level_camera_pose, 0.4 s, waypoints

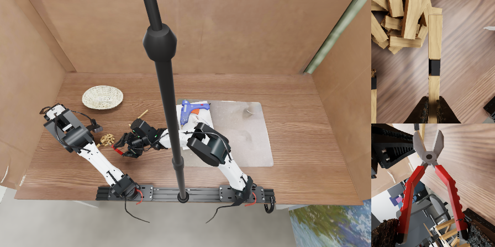R -313 873 352, -87 47 -14, 49 81 -32, 58. L -474 937 391, 36 89 -29, 72 -46 -52, 7. Camera 991, -1 87 49, 100 1 0
R422718338413547486549581468058 L382734348536589471572454448007

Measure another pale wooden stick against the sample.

R413720340412543480548583472055 L380736348540588473573452451000
